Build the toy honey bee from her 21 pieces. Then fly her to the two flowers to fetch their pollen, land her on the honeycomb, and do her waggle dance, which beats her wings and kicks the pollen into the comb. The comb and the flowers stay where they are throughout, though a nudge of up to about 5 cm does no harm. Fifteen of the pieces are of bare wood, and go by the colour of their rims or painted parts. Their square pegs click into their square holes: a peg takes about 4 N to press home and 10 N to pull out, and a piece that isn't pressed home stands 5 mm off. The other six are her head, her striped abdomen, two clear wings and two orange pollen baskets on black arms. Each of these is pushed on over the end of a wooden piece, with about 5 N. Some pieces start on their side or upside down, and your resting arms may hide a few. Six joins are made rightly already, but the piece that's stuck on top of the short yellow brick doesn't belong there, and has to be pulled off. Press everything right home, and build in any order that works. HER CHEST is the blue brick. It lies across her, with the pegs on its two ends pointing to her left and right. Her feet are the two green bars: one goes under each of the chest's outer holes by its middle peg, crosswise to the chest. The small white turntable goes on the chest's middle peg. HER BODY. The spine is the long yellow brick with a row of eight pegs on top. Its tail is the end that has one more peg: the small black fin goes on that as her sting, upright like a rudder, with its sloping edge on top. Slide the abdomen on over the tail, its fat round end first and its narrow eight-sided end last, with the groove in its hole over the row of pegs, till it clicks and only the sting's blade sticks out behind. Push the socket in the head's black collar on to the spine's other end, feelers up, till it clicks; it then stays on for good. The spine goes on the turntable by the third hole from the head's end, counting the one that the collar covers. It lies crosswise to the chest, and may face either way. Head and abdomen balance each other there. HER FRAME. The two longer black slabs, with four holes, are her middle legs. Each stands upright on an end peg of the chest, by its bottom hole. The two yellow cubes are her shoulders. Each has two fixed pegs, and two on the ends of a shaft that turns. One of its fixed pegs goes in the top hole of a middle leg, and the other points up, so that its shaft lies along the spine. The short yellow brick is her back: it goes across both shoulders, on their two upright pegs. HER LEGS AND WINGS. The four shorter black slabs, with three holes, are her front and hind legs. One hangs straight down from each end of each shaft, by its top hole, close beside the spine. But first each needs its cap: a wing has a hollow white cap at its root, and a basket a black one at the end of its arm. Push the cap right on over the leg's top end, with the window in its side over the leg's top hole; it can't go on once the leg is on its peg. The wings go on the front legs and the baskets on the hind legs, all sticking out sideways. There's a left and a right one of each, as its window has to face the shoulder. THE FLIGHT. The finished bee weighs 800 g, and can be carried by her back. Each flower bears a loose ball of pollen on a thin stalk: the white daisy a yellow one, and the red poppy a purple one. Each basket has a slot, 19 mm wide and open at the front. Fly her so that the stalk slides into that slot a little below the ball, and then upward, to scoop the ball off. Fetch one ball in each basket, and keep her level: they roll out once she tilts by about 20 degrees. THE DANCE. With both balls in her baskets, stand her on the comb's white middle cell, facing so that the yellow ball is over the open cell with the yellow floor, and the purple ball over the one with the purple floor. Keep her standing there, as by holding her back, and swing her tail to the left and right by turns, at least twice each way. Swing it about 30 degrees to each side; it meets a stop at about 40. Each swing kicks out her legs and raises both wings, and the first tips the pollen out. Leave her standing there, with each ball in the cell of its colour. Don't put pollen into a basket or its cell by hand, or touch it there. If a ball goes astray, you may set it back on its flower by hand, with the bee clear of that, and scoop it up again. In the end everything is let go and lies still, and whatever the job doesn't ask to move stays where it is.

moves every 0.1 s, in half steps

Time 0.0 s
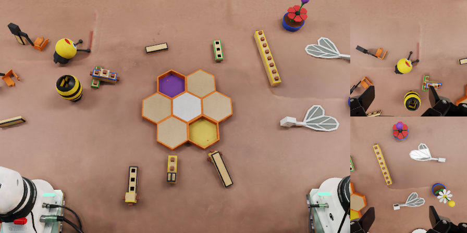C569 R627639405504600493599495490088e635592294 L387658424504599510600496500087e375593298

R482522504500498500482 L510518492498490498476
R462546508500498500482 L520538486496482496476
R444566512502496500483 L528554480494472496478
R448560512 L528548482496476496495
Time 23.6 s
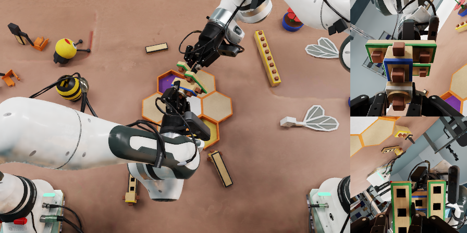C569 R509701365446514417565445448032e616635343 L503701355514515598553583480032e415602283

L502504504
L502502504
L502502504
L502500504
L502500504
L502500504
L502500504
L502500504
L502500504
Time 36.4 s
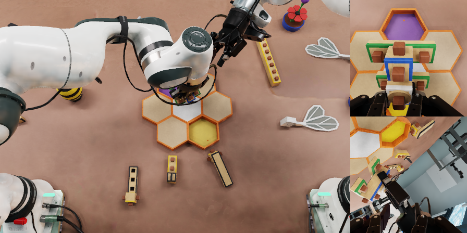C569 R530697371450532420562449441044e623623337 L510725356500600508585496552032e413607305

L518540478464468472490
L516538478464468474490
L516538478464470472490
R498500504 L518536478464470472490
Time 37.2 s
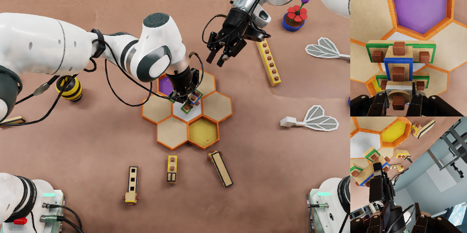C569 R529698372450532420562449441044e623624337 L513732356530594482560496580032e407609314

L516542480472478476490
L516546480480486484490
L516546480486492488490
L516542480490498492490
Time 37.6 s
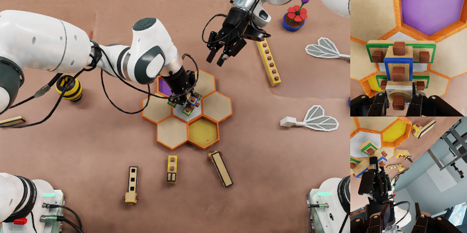C569 R529698372450532420562449441044e623624337 L513737356538590478553499585032e406611318

L518528480492500494490
L516524480494502494490
L516522482494502494490
L514524482494502494490
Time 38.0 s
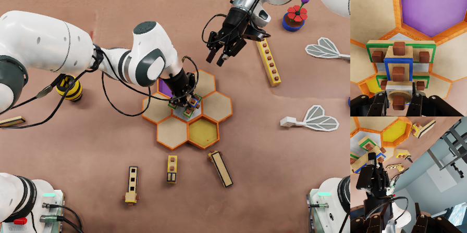C569 R529698372450532420562449441044e623624337 L513740355538590478552499585032e407613319

L514528482494502494490
L514530482494502494490
L514526482494502496490
L514520482494502496490
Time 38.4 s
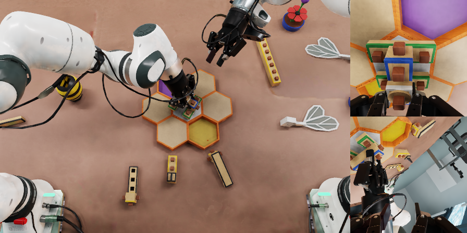C569 R529697372450532420562449441044e623624337 L513743355539589477552499585032e408614320

L514514484494502496490
L516512484494502496490
L516510484494502496490
L516510484494502496490
L514510486494502496490
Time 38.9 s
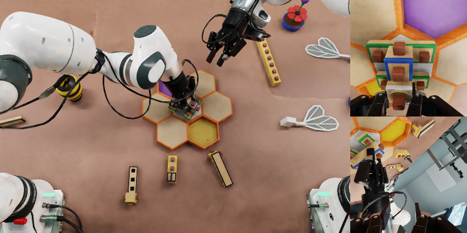C569 R529697372450532419563449441044e623624337 L514744354539589476553500585032e408614321

L512508492
L510504498
L506500502
hold
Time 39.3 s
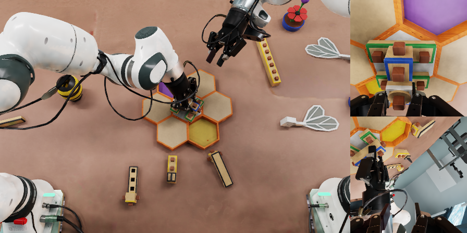C569 R529697372450532419563449441044e623624337 L515744353540588475553500585032e408615322

hold
hold
hold
L498500500500500500514
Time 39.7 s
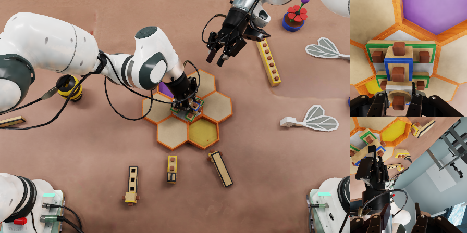C569 R529697372450532419563449441044e623624337 L515744353540588475553500585032e408616322

L498500500500500500513
L498500500500500500513
L498500500500500500507
hold
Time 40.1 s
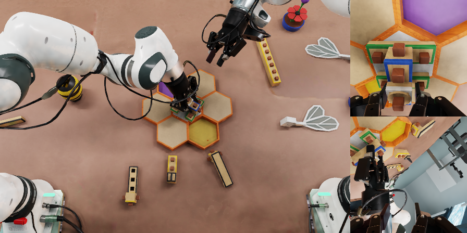C569 R529697372450532419562449441044e623624337 L515744353540588475553500585045e408616322

hold
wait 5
R492490478514494496525
R484480456528488492525
R478478434542482488524
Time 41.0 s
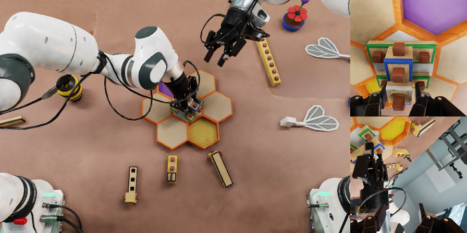C569 R527695370452533419564450441063e622622336 L515744353540588475553500585045e408616322

R478484418556478482513
R482496410562478480500
R490506408564476482500
R500516410564476482500
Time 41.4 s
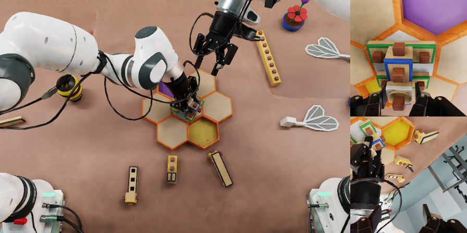C569 R520692358463555425566459437070e618611324 L515744353540588475553500585045e408616322

R506522416564476484500
R506528420562476486500
R508528424562476486500
R508530426562474486500
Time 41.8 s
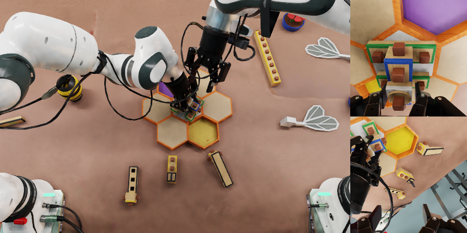C569 R516694346475574438571470436070e616602311 L515744353540588475553500585045e408616322

R508530430562474486500
R506530432562476486500
R504528434562478486500
R504530436562478486500
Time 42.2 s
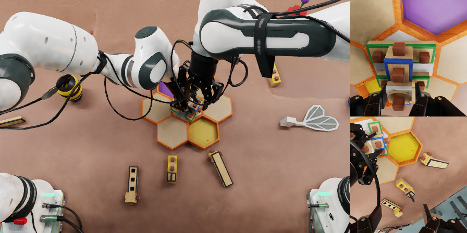C569 R513698336485587453576479438070e615597300 L515744353540588475553500585045e408616322

R504530438562478486500
R502530440562476486500 L490482504
R502530442562476486500 L482464510
R498532444560476488500 L474446514
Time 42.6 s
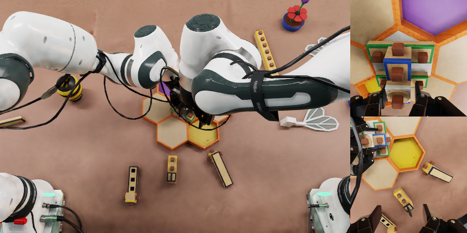C569 R510704323499598479582489444070e614595290 L515743354541588475552500585045e408615321

R496532444560476490500 L466432512
R492534446560476490500 L464426498502506502500
R490534446558474492500 L460428480506512504500
R486536446554474492500 L460436448510524506500
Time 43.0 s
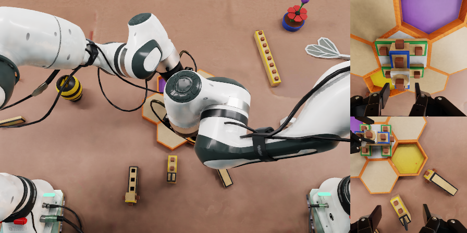C569 R508709314507600503586496449070e612594286 L512734356541588475554500584045e404610318

R482538448550474494500 L460446424514532510500
R480534462538478496500 L464462428514530510500
R476540460536478494500 L462472424518532512524
R476544460538478492500 L460480420522538514524
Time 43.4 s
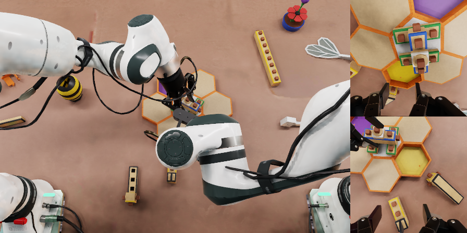C569 R506715305510596527591503458070e607596285 L509726345535590473566497575053e401604310

R478538466532482492500 L464486432520534512523
R472540456534480492500 L464486428522536512509
R464540456536478492500 L462488424524538512500
R466532464532480492500 L464490438520534512500
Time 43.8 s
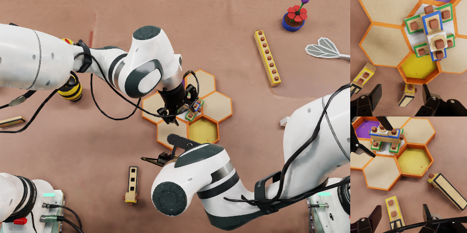C569 R505722298512589543594504466070e600600286 L507725333527593475578494562069e400600303

R462540456534480492500 L464492432522536512500
R460544456538478490500 L462494428524540514500
R462538466532482492500 L466496442522534512500
R460546458534480492500 L466500434522536512500
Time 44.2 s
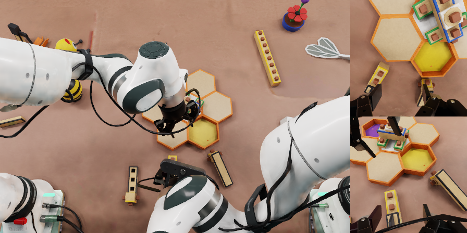C569 R503728291513581557596504473070e589606285 L504724322519596478588494547069e400597297

R458552456538478492500 L464502430524538510500
R460542466534480494500 L468502444520532510500
R460550456534480492500 L468506440522534510500
R456554452536480492500 L468508438524538510500
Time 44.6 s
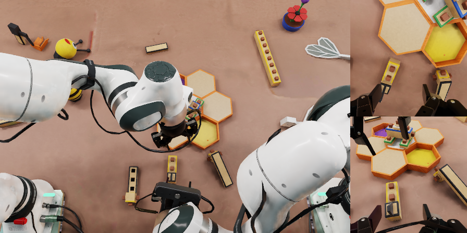C569 R500735284512570570598503481070e578615281 L500726311511598482595495532069e399596292

R458546460534480494500 L472508446522534508500
R458556456534480494500 L474512444522534508500
R458560458534480492500 L476514448522532506500
R458558460532482494500e446590418 L478516452522530506500
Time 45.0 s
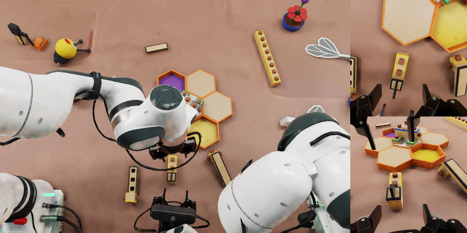C569 R498743279510560580599501487070e570625274 L497728302505599486599497517069e399595289

R462544470526484496500e462572430 L484512466520522504500
R464522482518488498500 L488512472518518502500
R468500492512490500500 L492512478518516500500
R472486500508492502500 L494512480518514500500
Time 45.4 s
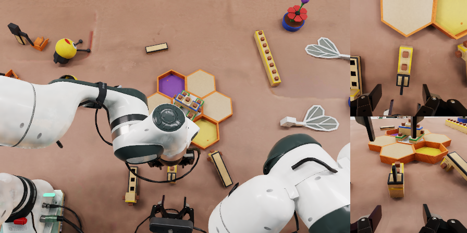C569 R496751274509552585600499490070e564635266 L495731295501600491600499505069e400595287

R474482504506490502500 L496512482516512500500
R478484504506490502500 L498510484514510500500
R480486502506490500500 L500508486512508500500
R484488500504492500500 L502510488512508498500
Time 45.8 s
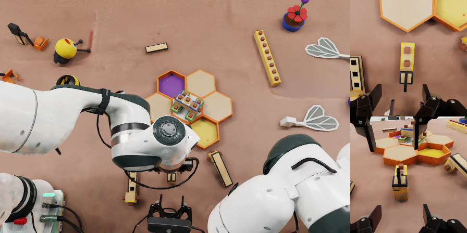C569 R494750275507551586600500491070e564635266 L493733291499600495600501498069e400595286

R490490498502492498500e506490480 L504510488512508498500
R494492498e508490480 L504512488510508498500
R496494498 L506510490510506498500
R500496496 L508508494508502498500
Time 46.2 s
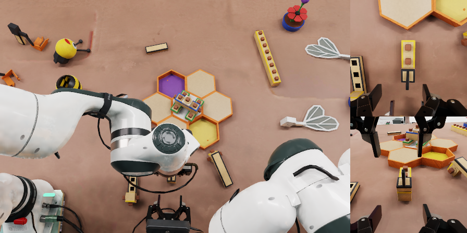C569 R493749275505549587600500495070e564635264 L492734290498600497600501494069e401595286

R502498498 L510506498508500498500
R506500502 L510504500506500496500
R510502502 L510504502506500496500
R512502502 L510504502506500496500
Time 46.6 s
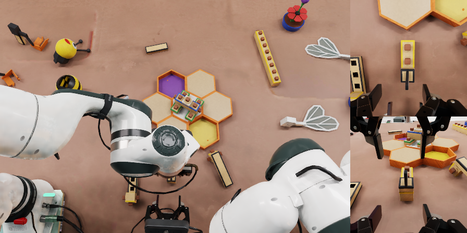C569 R492748275504550586600500495070e565634263 L493734289499600498600501494069e401595285

R512504500 L508504500
R510502500 L506504498
R508502500 L504504500
R504500502 L502502502
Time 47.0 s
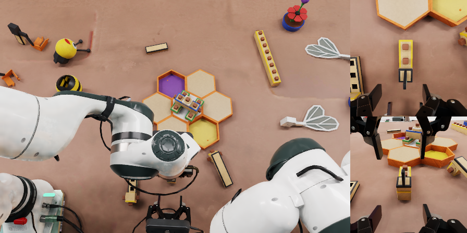C569 R493749275505550586600499495070e565634264 L494735289500600500600500494069e401595285

L500502504
L500500504
hold
hold
